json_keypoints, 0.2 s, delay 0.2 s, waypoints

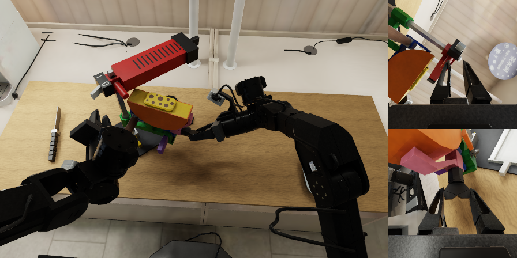R 401 15 166, -10 89 -44, 77 -21 -61, 38. L 337 216 322, 90 35 -26, 3 55 84, 19. Camera 40 -6 774, 53 4 -85, 7 -100 0
{"right": {"points": [412.6, -92.1, 218.7, 378.6, 21.4, 183.9, 423.0, 9.2, 148.9]}, "left": {"points": [229.1, 173.5, 353.8, 337.5, 226.2, 338.6, 336.4, 205.2, 306.4]}}

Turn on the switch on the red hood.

{"right": {"points": [414.2, -94.7, 220.5, 375.6, 20.0, 189.3, 428.7, 5.4, 147.1]}, "left": {"points": [254.0, 178.5, 354.6, 362.3, 225.9, 331.6, 361.6, 215.0, 314.8]}}
